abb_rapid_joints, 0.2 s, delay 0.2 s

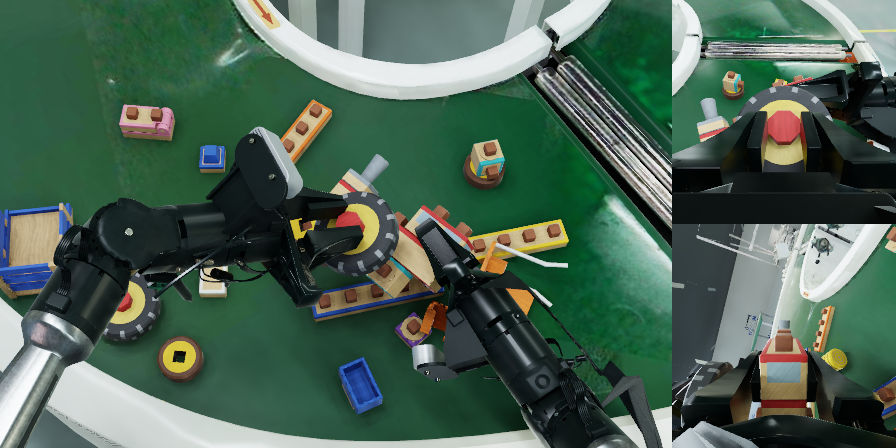R joints 31 105 -52 -16 -42 -96, 420 3 164, 75 66 -10, 15 -32 -94, 31. L joints -10 89 -73 -60 49 67, 377 85 247, 47 -75 -47, -80 -59 13, 24. Camera 10 22 1019, 42 9 -90, 20 -98 0
T_ROB_R: MoveAbsJ [30.6,105.0,-52.0,-15.7,-42.3,-96.2], vmax, fine, tool0;
T_ROB_R: g_MoveTo 31.0;
T_ROB_L: MoveAbsJ [-10.4,88.7,-73.2,-59.7,49.3,67.5], vmax, fine, tool0;
T_ROB_L: g_MoveTo 23.7;

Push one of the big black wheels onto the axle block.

T_ROB_R: MoveAbsJ [30.7,104.9,-51.9,-15.8,-42.2,-96.0], vmax, fine, tool0;
T_ROB_R: g_MoveTo 0.0;
T_ROB_L: MoveAbsJ [-10.6,89.7,-73.2,-62.4,51.2,68.2], vmax, fine, tool0;
T_ROB_L: g_MoveTo 0.0;
